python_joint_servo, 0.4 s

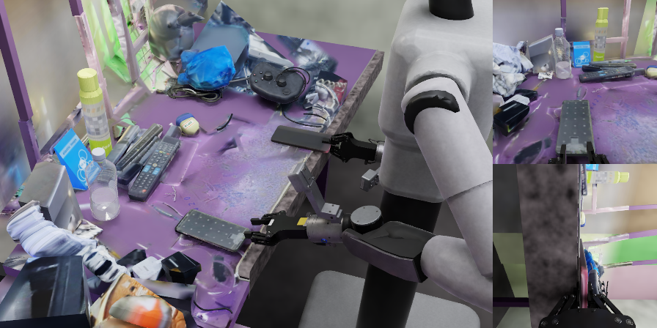R joints -33 42 -47 -91 -38 34 -67, 239 -240 7, 100 1 -1, 1 0 100, 10. L joints 45 36 24 -122 -18 -5 32, 303 192 61, 93 -6 -37, -6 -100 0, 32. Camera 27 1017 930, 26 -74 -62, -94 -34 0
right.servo_j([-0.584, 0.737, -0.819, -1.580, -0.669, 0.594, -1.177])
right.gripper.move(0.010)
left.servo_j([0.788, 0.632, 0.418, -2.136, -0.312, -0.087, 0.562])
left.gripper.move(0.032)

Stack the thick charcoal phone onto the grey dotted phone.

right.servo_j([-0.634, 0.863, -0.808, -1.743, -0.625, 0.495, -1.150])
right.gripper.move(0.000)
left.servo_j([0.763, 0.745, 0.424, -1.962, -0.048, -0.386, 0.478])
